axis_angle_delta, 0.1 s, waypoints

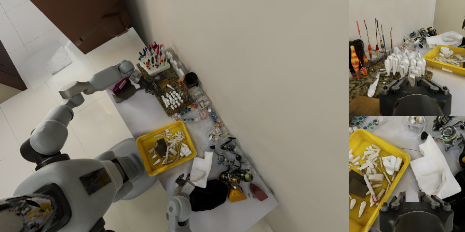R 359 -250 162, 29 10 -95, 34 -94 0, 29. L 524 263 86, 35 -87 -34, -93 -37 0, 17. Camera 409 -52 1141, 10 14 -99, 83 -56 0

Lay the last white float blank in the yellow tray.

right position: 0.1 0.1 0.0; rotation: 0.57 -0.04 -0.82 0.1; gripper: 3.0
left position: -0.3 -0.3 1.8; rotation: 0.60 0.59 0.54 0.3; gripper: 1.3
